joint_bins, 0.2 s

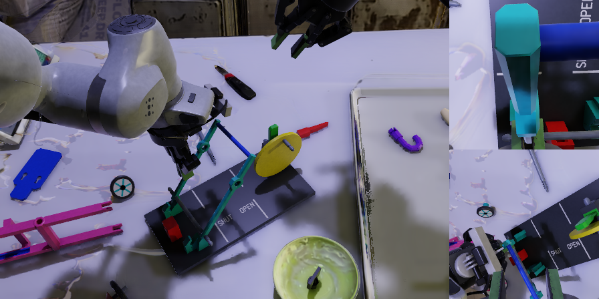R joints 14 16 4 -96 36 118 0, 620 10 345, 2 56 -83, 5 -83 -56, 34. L joints 39 14 -49 -133 9 140 36, 506 204 127, -3 -8 -100, -78 -63 7, 9. Camera -8 13 846, 62 13 -78, 9 -99 -9

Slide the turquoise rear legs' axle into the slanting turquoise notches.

128 128 128 128 128 128 128 99 127 131 131 126 133 133 124 0
